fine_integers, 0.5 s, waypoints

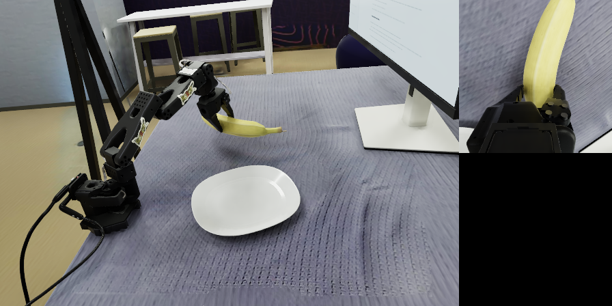R 270 -157 68, 24 -14 -96, 83 -48 28, 36. Camera -453 -359 409, 84 23 -49, 20 -97 -11
26986,-15749,6790,25012,14435,2030,3557

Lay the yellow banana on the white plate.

9668,-20470,8044,28309,7034,820,0
